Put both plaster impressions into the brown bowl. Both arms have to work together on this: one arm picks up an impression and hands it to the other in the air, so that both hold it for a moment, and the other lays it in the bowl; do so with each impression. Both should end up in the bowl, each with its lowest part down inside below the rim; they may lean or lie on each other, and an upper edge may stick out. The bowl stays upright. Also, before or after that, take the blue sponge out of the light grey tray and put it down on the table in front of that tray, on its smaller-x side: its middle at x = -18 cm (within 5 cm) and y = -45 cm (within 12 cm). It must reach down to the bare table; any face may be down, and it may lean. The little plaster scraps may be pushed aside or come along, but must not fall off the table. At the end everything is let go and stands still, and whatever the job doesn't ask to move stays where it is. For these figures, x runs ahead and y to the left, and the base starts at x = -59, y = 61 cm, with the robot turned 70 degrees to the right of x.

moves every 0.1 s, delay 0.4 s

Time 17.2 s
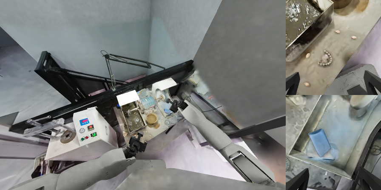C551 R578693366494588546555464575067e622635241 L495702289523581553592500460089e389626216 E500551

R491507513493494499500
R489511506492493499500
R496514505491494497500
R496504507495497499500
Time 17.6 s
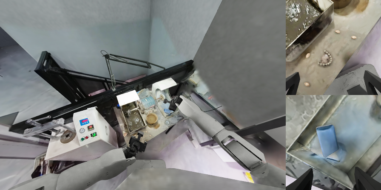C551 R577702370496597524540480589056e619629258 L495702289523581553592500460089e389626216 E500551

R496501508496497499500
R496503505495495499500
R498505504494495498500
R496505504494495499500
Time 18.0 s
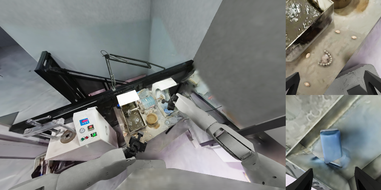C551 R574707371497599512532490594056e613627266 L495702289523581553592500460089e389626216 E500551

R496503504495496499500
R496502504496497499500
R497503504495496499500
R497503503497497499500
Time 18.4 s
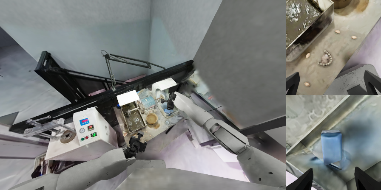C551 R573709372498600504526497596056e610625272 L495702289523581553592500460089e389626216 E500551

R497500503
R497498501
hold
hold
